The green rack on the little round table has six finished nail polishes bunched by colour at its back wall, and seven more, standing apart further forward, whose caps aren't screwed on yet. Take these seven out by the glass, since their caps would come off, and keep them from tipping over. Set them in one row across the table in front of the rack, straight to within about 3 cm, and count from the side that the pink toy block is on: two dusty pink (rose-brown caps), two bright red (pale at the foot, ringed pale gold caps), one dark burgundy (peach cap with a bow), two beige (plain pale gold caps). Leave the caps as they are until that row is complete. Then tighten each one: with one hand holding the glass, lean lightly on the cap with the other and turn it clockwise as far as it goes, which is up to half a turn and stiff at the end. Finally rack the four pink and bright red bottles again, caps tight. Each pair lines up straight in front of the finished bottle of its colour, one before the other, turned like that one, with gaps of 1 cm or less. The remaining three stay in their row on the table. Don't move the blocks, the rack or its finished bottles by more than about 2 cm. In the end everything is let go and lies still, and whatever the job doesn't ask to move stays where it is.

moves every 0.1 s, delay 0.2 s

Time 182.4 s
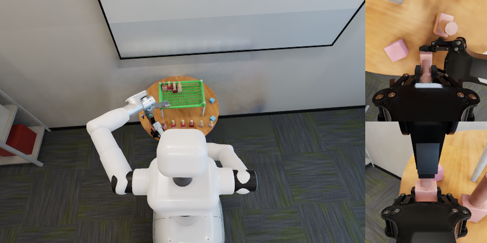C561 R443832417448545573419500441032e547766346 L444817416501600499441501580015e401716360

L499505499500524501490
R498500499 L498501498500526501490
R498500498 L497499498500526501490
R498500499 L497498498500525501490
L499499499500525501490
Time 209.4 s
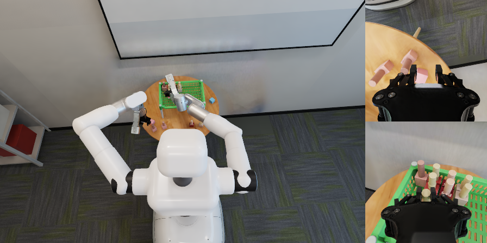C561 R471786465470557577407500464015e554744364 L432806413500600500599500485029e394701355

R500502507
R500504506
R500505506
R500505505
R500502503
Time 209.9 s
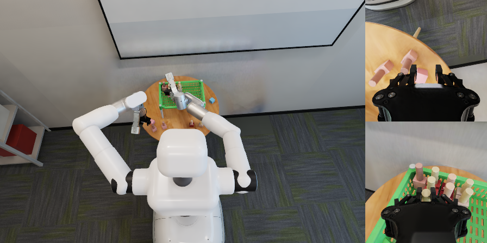C561 R470786468470557577407500464015e552743364 L432806413500600500599500485029e394701355

Re500495502
Re501495502
R503501501
R503501501
R502501501
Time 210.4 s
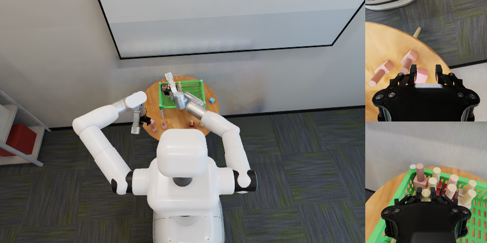C561 R470787469470556577407500463015e551741365 L432806413500600500599500485029e394701355

hold
hold
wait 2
R500501500500500500514 L495497500
R500500500500500500510 L491494500
R500500500500500500507 L484489500
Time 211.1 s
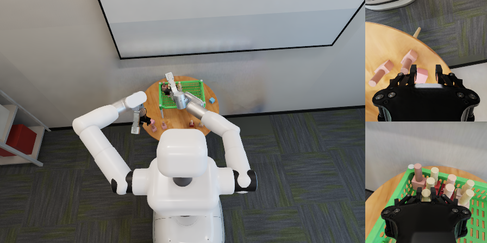C561 R470787469470557577407500464015e551741365 L432805413500600500599500485029e394701354

L481486500
R503490493 L487491500501477500500
R507481486 L495497500501455500500
R518485483 L495499500500456502500
R528496482500501501500 L497499500500462502500e495506497
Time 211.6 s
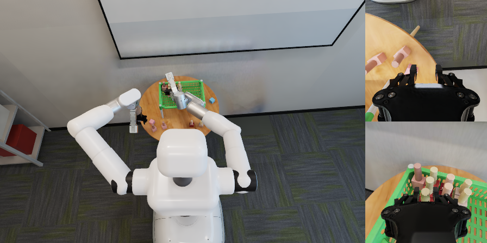C561 R471785467471557577407501464024e554742365 L427801413501600501600499509029e391698351

R531503483 L499500500500467501500e493510496
R529504483 L501502498500467499500
R531505483 L500502498500466499500
R534506483500502500500 L500501498499467499500
R533505483 L499501498499466500500
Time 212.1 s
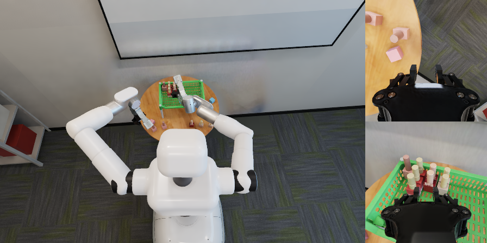C561 R482782460471556577406500465024e568744362 L426801413499600501575501566029e390699350

R532505483 L499501499500465500500
R533505484 L500501499500466500500
R533505483499501500500 L500501499500466500500
R533505482 L500501499500466499500
R533505483500502500500 L500501499500467499500
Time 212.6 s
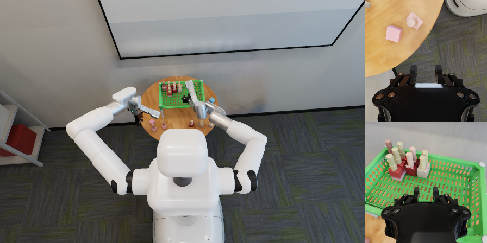C561 R501785451473556578406501466024e586746353 L425801413499600500513500599029e389701350

R533505483 L500501499500466500500
R533505483 L500501499500465500500
R533504484 L500502499500466499500
R533504483500502500500 L499502499500466499500
R534504483 L499503499499465499500
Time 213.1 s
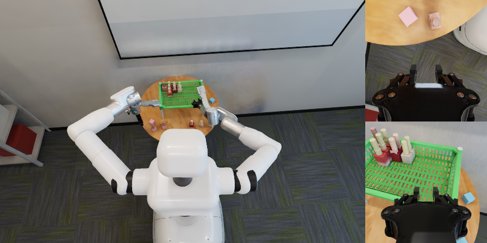C561 R517787443474557578405500468024e600744343 L426800412499600500451499587029e388705350

R532505483 L500503498499466499500e506484505
R534505483 L497502501503473500500e500483499
R534505483500501500500 L499500501507478498500e492488492
R534505483e518490472 L501502499509483496500
R533505483500502499500 L502504497510488496500
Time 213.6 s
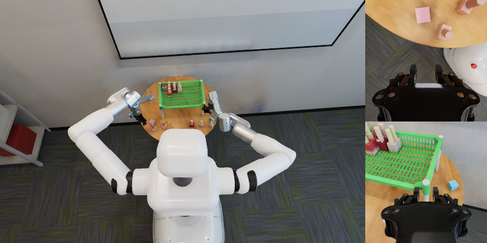C561 R533789435475556579405500469024e611739331 L428802412503600503417501556029e387707349

R533505482 L506505497510490495500
R524504486 L506505495507493495500e491498488
R513502494 L506505496508492495500e490499487
R503500498 L507504498512490496500
L509506496513489495500
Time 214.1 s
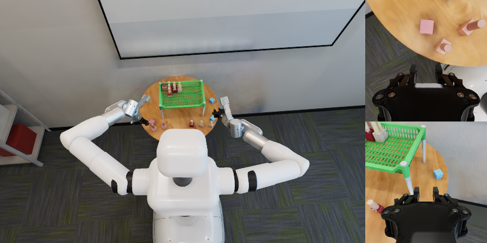C561 R547791428477557579404500472024e618733320 L431803412509597522407500537029e381707341

L510508493513489495500
L510508494513488496500
L511508493513489497500
L511508493513489498500
L511509492512489498500
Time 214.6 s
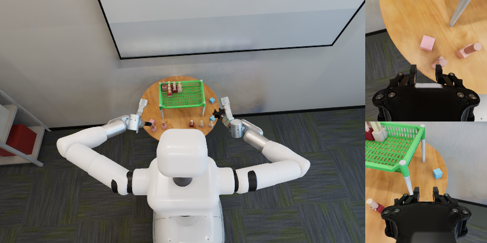C561 R548791428477557579404500471024e619733319 L435805413508587548401499517029e377711336

L512510492512490498500
L512511493513490499500
L511511492511490500500
L511511491508492500500
L510508494508494500500
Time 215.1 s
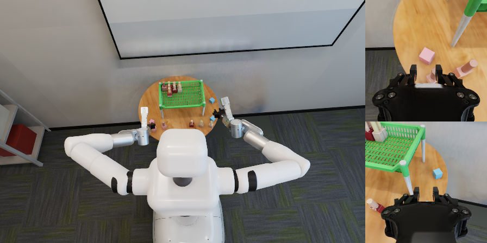C561 R548791428477557579404500471024e619733319 L439807414498572569400500497029e379718338

L508508495508494501500
L507508495507493502500
L508508496507493502500
L507506497505496501500e512517505
L504506497e503510499
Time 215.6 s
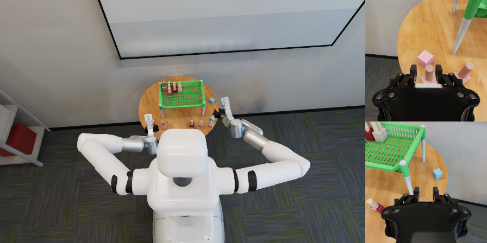C561 R548791428477557579404500471024e619733319 L443809412484558580402500481029e387727346

L500503498
hold
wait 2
L499505504
L498509508
L498509508
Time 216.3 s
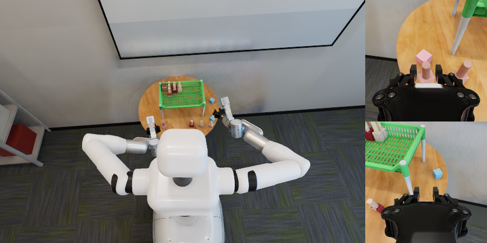C561 R548791428477557579404500471024e619733319 L444811412482556581402500479029e390731347

L498507507
L499506506
L499506505500501499500
L500506505
L497506505
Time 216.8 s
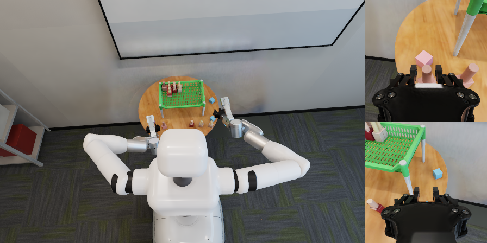C561 R548791428477557579404500471024e619733319 L444814415483556581402500480029e391733347

L497505505
L500503503
hold
hold
hold
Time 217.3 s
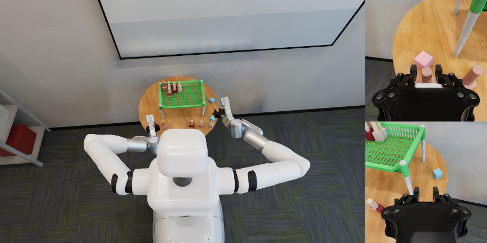C561 R548791428477557579404500471024e619733319 L443816417483556581402500480029e391733347

L500500500500500500472
L500500500500500500472
L500500500500500500484
L500500500500500500487
L500500500500500500487
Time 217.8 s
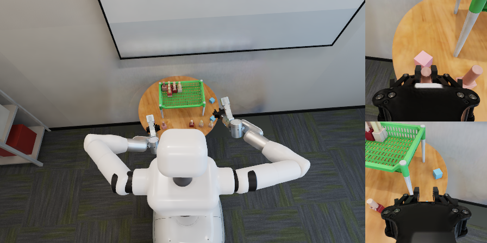C561 R548791428477557579404500471024e619733319 L443816417483556581402500480015e391733347

L500500500500500500487
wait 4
L500486500500501500490
L500471500499503500490
L499454502500505500490
L499443503501506499490
L499439503502506499490
L499438503502506500490
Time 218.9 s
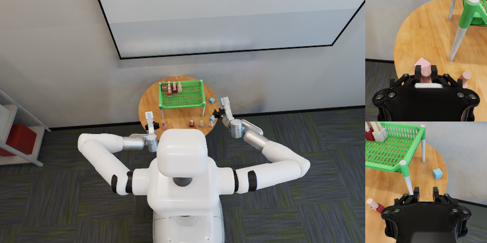C561 R548791428477557579404500471024e619733319 L443805416488558581401499486015e386726345

L506443512501509500490e482480480
L512445522502511499490e487484483
L513463529502511499490
L515479531502511500490
L515489532501510501490
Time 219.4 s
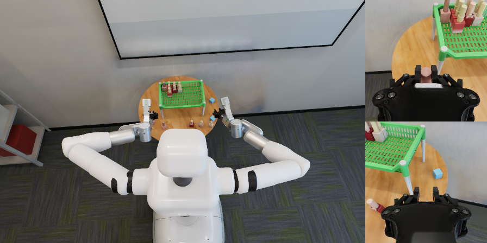C561 R548791428477557579404500471024e619733319 L447779421502557582400500503015e378715337

L518493533501510500490
L518496533501510500490
L517498533501510501490
L510497521501505501490
L509499522501505500490
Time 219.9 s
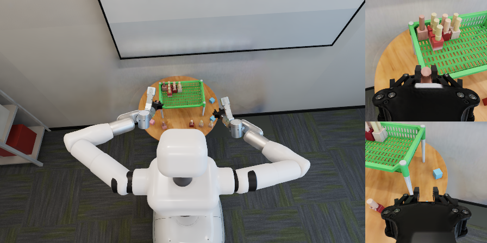C561 R548791428477557579404500471024e619733319 L457776437519557580403501522015e381713342

L513502529500508500490
L511503533500507501490
L507508533500504501490e516509515
L503511531e516512514
L501513526500501500490
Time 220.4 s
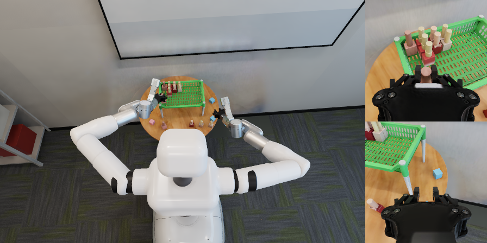C561 R548791428477557579404500471024e619733319 L463776451529556578406501534015e387713349

L501509515
L499507513
L499507513
L498507513
L499506510
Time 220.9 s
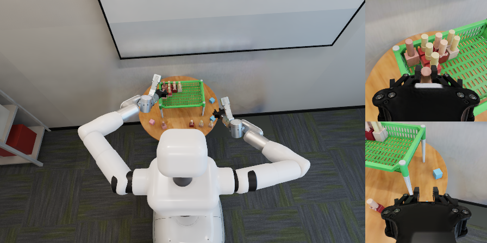C561 R548791428477557579404500471024e619733319 L463780461530556577407501536015e393716354

L500505508
L500504507
L499504506
L499504506
L499505507
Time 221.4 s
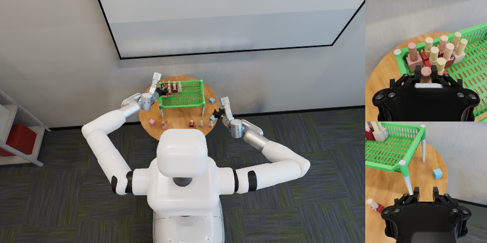C561 R548791428477557579404500471024e619733319 L463782466530556577407500536015e396718356

L499503504
L499502501
hold
hold
hold
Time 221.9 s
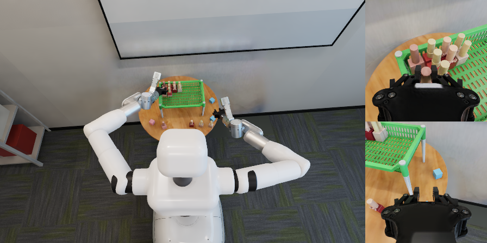C561 R548791428477557579404500471024e619733319 L463784468530556577407500536015e398718357

L500502505
L500503510
L500503508
L499503507
L500503507
L499502508
L500502506
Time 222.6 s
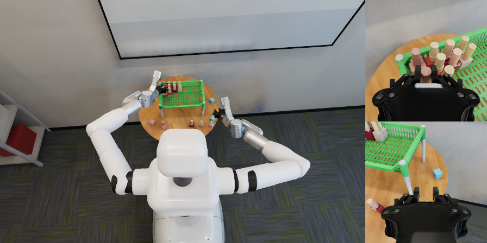C561 R548791428477557579404500471024e619733319 L463785472530556577407500536015e400719359

L499504505
L500505505
L500505505
L500503503
hold
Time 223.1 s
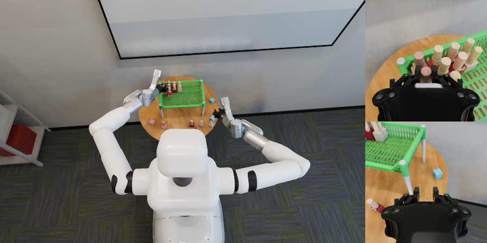C561 R548791428477557579404500471024e619733319 L462786475530556577407500536015e403720360

hold
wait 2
L500500500500500500515
L500499500500500500515
L500499500500500500512
hold
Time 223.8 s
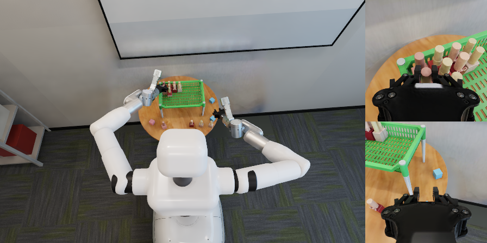C561 R548791428477557579404500471024e619733319 L462787475530556577407500536016e403720361

L497490492
L494480484
L489482476500498500500
L486489470
L487495468500498500500
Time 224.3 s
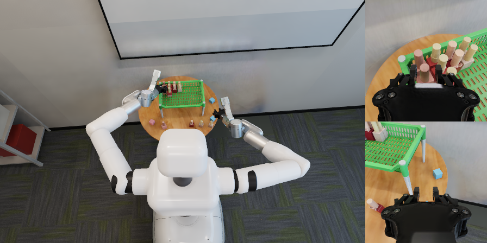C561 R548791428477557579404500471024e619733319 L462784472530557577407500536028e400718359

L486497468500497500500
L487499466500497499500
L486500465500496499500e476504476
L485500465500496500500e478505475
L486502465499497500500
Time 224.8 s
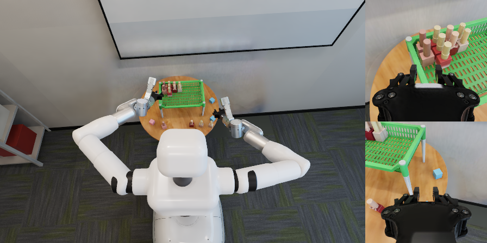C561 R548791428477557579404500471024e619733319 L455781454525556579405500531028e386716348

L486502465499497500500
L488506465500495500500
L491512465500494499500
L494515464499494499500
L498521469499493500500
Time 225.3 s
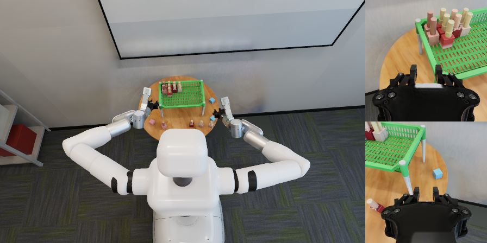C561 R548791428477557579404500471024e619733319 L449782438519555581403500523028e378718337

L504527473499492500500
L508531473498492500500
L511533476498492500500
L512533480499492500500e516528511
L512530483499493500500e516527509
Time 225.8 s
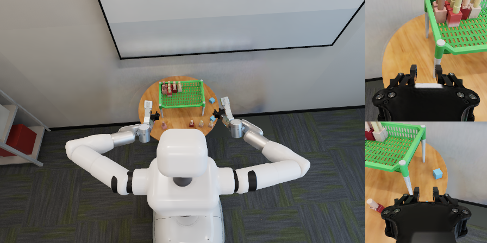C561 R548791428477557579404500471024e619733319 L448792424506555583400500508028e379723337

L509524487498495499500
L508518490499496499500
L504515493500496500500
L505514492499497500500
L503512494499497500500
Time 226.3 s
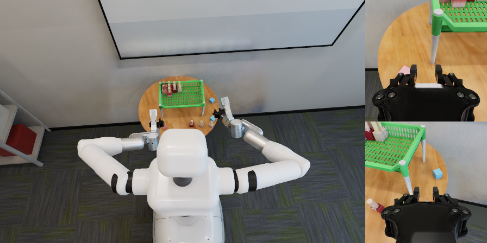C561 R548791428477557579404500471024e619733319 L453804418498556583400500497028e385733341

L503509495
L502508496500498501500
L501507496
L503508496500498500500
L502508496
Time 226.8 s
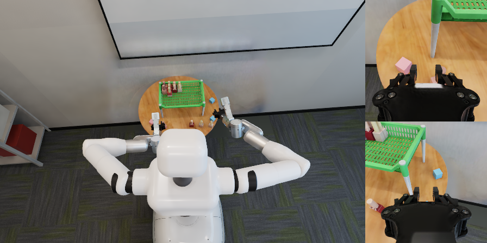C561 R548791428477557579404500471024e619733319 L454808416494556583400500493028e388737343

L502505497
L500502499
hold
hold
L507502504499499500500
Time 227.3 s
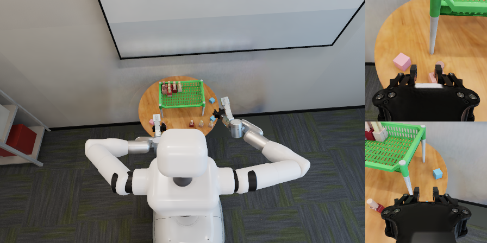C561 R548791428477557579404500471024e619733319 L455810415493556583400500491028e390739344

L513504508
L516503509500499500500
L509503505
L504505504
L501507505
L501507506
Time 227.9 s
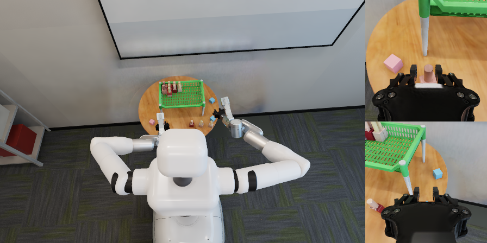C561 R548791428477557579404500471024e619733319 L460812418491556582401500490028e395741347

L501506505
L501506505
L501506505
L501506504e503507497
L500504502e501506497
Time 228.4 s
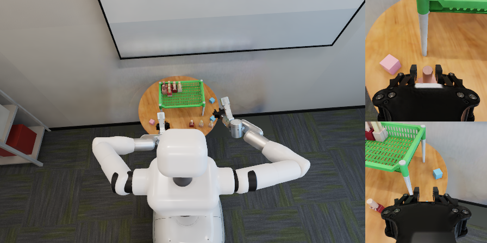C561 R548791428477557579404500471024e619733319 L460815420491556582401500490028e397742348

L500503500
hold
hold
hold
L501499500500500500472
L501500500500500500472
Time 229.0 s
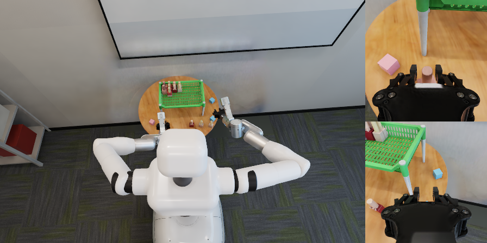C561 R548791428477557579404500471024e619733319 L460817421491556582401500489028e397744347

L500500500500500500484
L499500500500500500487
L499500500500500500487
L500500500500500500487
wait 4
L500487500
L500474500500502500490
L501456502501503499490
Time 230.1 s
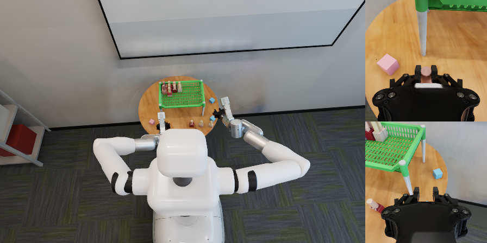C561 R548791428477557579404500471024e619733319 L460816421491557582401500490015e397743347

L499447503501504500490
L500442503502504500490
L499442503502503499490e483481493
L501444509501505499490e484481493
L501446516501507499490
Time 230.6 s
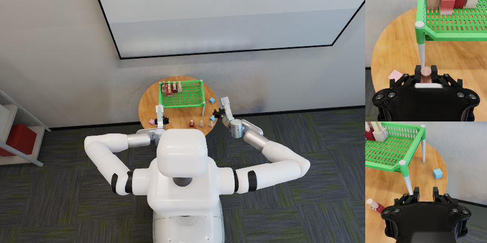C561 R548791428477557579404500471024e619733319 L461795420496557582400499496015e390734346

L501459527502508500490
L501474534502509500490
L500484534501508500490
L498490536502507500490
L500495538501507500490
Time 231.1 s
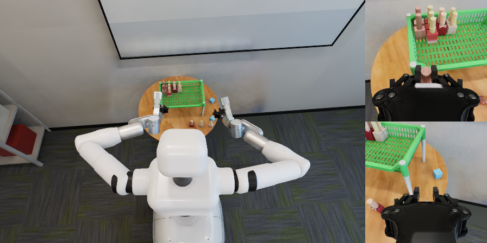C561 R548791428477557579404500471024e619733319 L463777430510557581401500512015e385726344

L500499536501507500490
L501502535501506500490
L499507532500504501490
L500508528500503501490e511507509
L500505518e508507505
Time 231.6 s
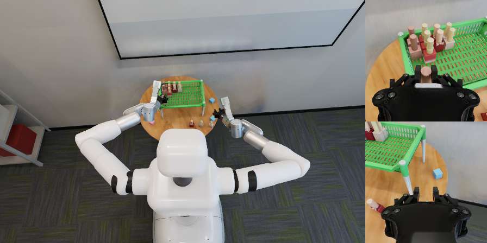C561 R548791428477557579404500471024e619733319 L463777448521557580403501524015e387723347

L500508513
L501509512
L501508511
L501507508
L501506507
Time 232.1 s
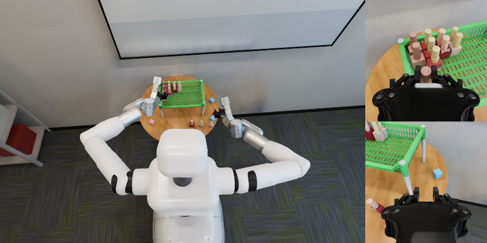C561 R548791428477557579404500471024e619733319 L463780457522557579404500526015e391726351

L500505506
L500505506
L501505506
L501505505
L501502503
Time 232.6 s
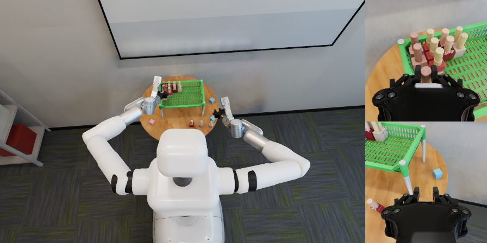C561 R548791428477557579404500471024e619733319 L462783460522557579404500526015e393726352

hold
hold
hold
L501502506
L501503511
L500503512
